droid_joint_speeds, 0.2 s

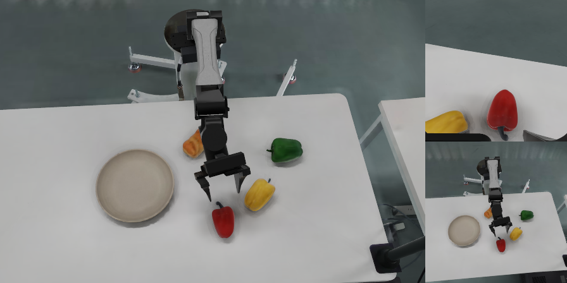R joints -6 139 127 -24 -11 -7, 641 -42 96, 81 10 -58, 12 -99 -1, 74. Camera 952 -157 1037, -44 11 -89, 19 98 3

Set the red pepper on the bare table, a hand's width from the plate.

[0.00, -0.01, -0.02, 0.01, 0.00, 0.00, 0.00]
